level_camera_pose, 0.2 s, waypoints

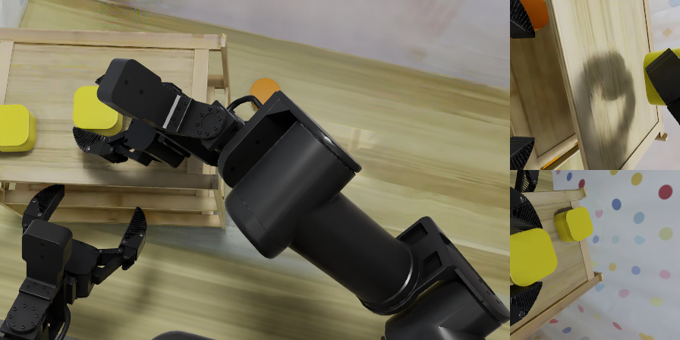R -201 866 238, -74 60 31, 39 1 92, 61. L -214 996 150, 23 57 79, 95 2 -30, 105. Camera 1207, 0 98 18, 100 0 0
R450716310426560531539501592061 L446749287523557579595502470105

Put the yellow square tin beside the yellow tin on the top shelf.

R450716310426560530539501592042
